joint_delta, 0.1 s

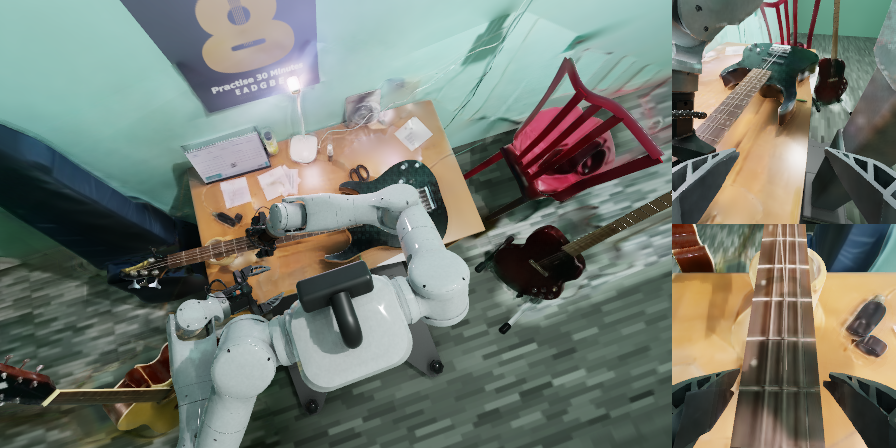R joints -39 -80 2 -82 39 41 15, 326 200 65, 4 59 -81, 100 -7 0, 79. L joints 149 -54 -121 -130 -12 -1 -72, 161 164 181, 17 -81 -56, -98 -20 0, 79. Camera 17 8 1245, 23 -7 -97, -31 -95 -1

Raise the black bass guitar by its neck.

R494483495525496490499460
